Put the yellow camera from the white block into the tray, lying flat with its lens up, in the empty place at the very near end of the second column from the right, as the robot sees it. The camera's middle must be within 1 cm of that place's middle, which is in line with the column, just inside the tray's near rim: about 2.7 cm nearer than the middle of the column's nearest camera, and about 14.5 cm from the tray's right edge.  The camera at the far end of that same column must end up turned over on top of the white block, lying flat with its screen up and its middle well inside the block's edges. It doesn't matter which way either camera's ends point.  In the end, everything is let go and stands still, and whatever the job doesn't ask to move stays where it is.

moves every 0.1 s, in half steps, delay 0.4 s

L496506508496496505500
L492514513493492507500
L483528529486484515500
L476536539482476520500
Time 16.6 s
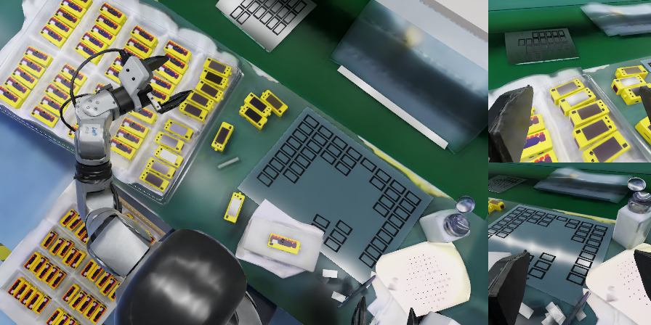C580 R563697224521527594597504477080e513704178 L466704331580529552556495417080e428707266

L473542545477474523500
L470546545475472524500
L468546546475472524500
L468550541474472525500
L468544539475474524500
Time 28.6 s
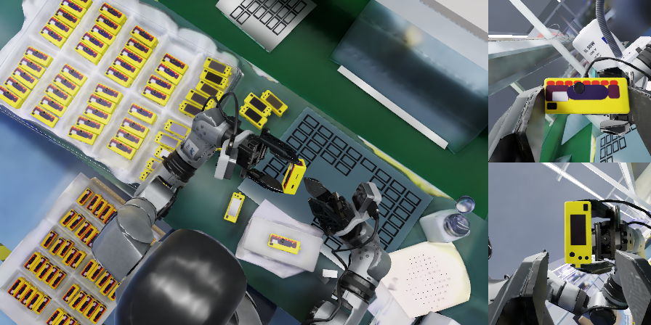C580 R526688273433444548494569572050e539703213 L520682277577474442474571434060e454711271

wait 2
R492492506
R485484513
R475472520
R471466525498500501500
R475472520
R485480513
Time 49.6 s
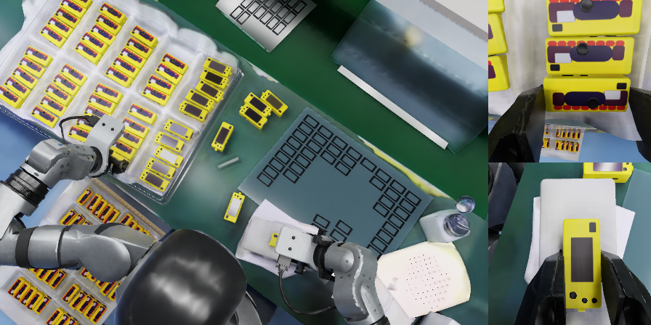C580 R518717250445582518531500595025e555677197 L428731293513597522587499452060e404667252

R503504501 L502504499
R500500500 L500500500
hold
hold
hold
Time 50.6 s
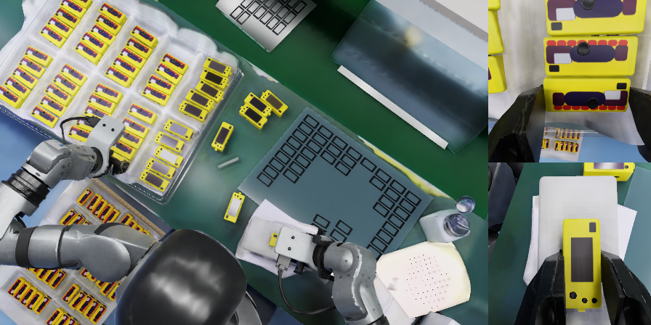C580 R518718250445582518531500595025e554678197 L428732293514597522587499452060e404668252

hold
hold
hold
R502492499 L500494500
R504482499 L500486500
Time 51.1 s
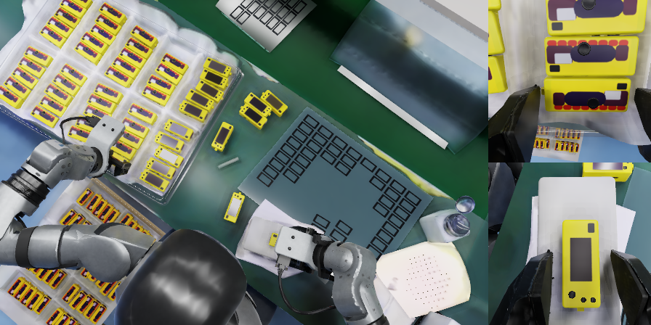C580 R518718250445582519532499595044e554677197 L428732293514597522587499451069e404667252

R509458496499502503500 L500468500
R514440495501504504500 L502456499502498499500
R530428491505516511500 L508444504513498494500
R545422491508526519500 L512438511523498487500
R532444497509518516500 L513452513523498487500
R513462508508506509500 L511468509516500491500
R500482507507500503500 L509480506511500495500
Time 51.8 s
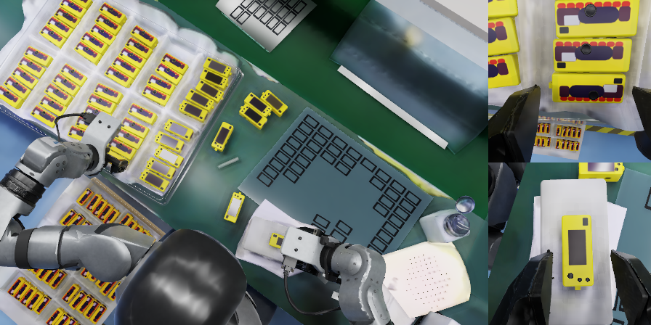C580 R521712249446582520534499594044e555674195 L428726293513596524588500452069e404666251

R499492503 L506484505508500494500
R501496502 L506486505508500494500
R501496502 L506488505508500494500
L506488505507500495500
L505488507508500497500
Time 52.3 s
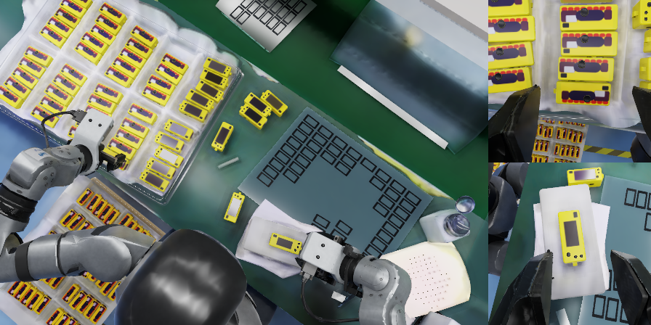C580 R526704248443577528543499590044e553668189 L429718295519591537589500454069e403667245

L503492505
L501496502
hold
hold
hold
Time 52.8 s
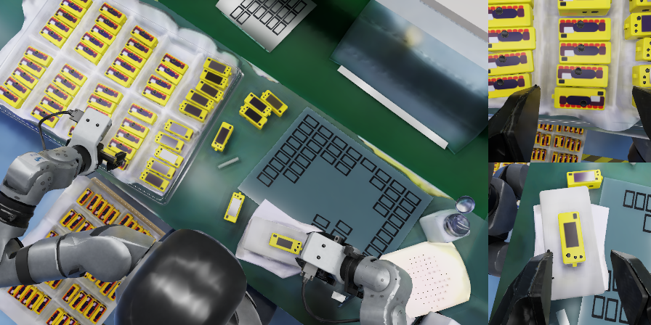C580 R526703248443577528543499590044e553668189 L430716296522589541589499455069e403667243

hold
hold
hold
hold
hold
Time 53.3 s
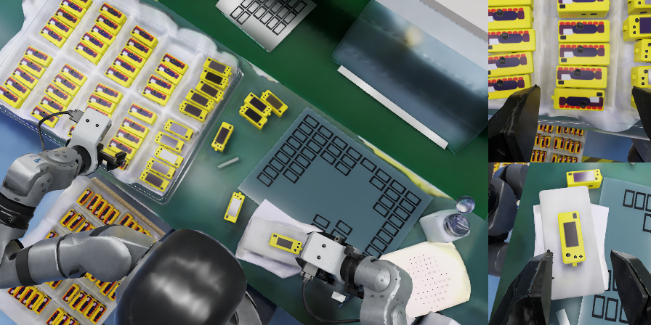C580 R526703248443577529543499590044e553668189 L430716296522588542589499454069e403667242

hold
hold
hold
hold
hold
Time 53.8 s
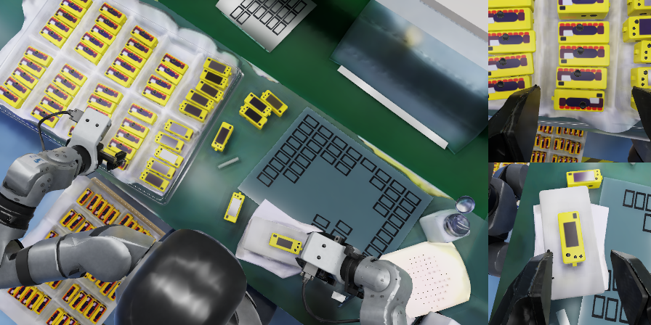C580 R526703248443577529543499590044e553668189 L430716296522588542589499454069e403667242

hold
hold
hold
hold
hold
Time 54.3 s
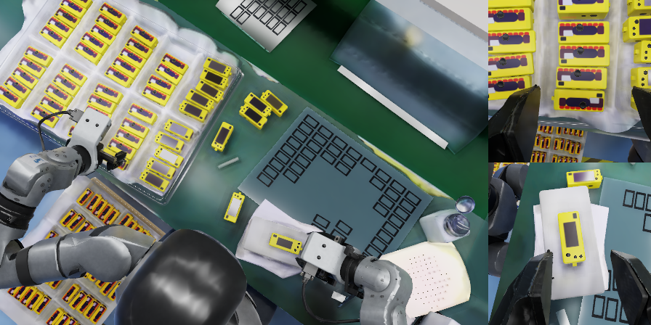C580 R526703248443577529543499590044e553668189 L430716296522588542589499454069e403667242

done
